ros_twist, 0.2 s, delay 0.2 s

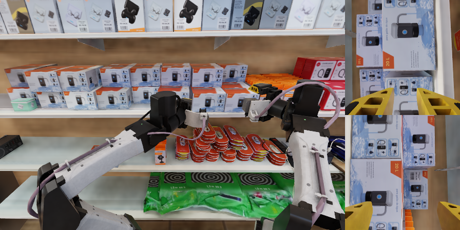R 262 -204 386, 88 48 3, -3 0 100, 63. L 272 17 348, 88 -48 2, 3 2 -100, 22. Camera -318 74 568, 92 1 -39, 1 -100 0

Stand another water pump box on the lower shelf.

right_twist: {linear: {x: 0.122, y: 0.013, z: -0.002}, angular: {x: -0.01, y: -0.02, z: 0.00}}
right_gripper: {position: 0.062}
left_twist: {linear: {x: 0.002, y: -0.002, z: -0.002}, angular: {x: 0.01, y: -0.01, z: 0.00}}
left_gripper: {position: 0.021}
